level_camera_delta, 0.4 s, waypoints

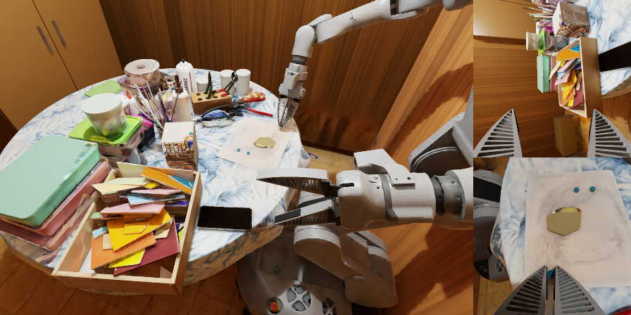R 193 632 842, -20 91 -37, -89 0 46, 11. L 65 378 271, -92 33 20, 32 94 -9, 118. Camera 668, 0 70 71, 100 0 0

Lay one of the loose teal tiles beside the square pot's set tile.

R502493498499500499494
